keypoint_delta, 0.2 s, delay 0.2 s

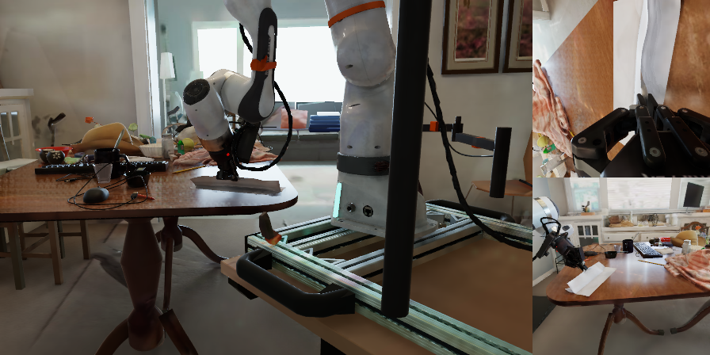R -94 260 1251, 20 73 66, -23 69 -69, 9. Camera 309, 0 21 98, 100 0 0

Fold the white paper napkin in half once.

R488499485512480517502514485
